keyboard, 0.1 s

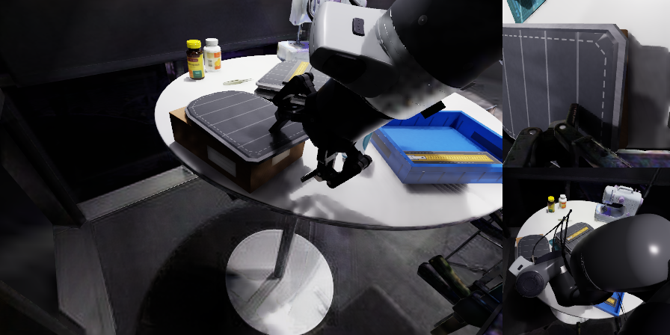R 67 219 307, -36 83 42, 55 56 -62, 85. Camera 273, 2 63 78, 100 -4 0

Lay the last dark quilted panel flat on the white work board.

> x1
